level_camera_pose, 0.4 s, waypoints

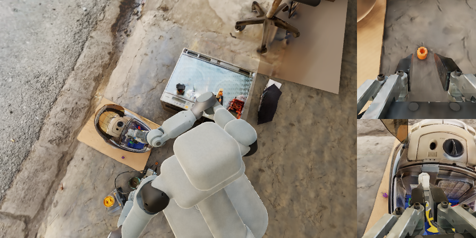R -332 1266 235, -69 70 18, 25 0 97, 8. L -180 1485 40, 27 69 67, 92 1 -38, 30. Camera 1531, 0 96 27, 100 0 0
R417817309431570518525500597008 L455871260527569567592501462030

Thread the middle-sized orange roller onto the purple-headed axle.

R417817309431570518525500597000 L456876263527570567592501462031
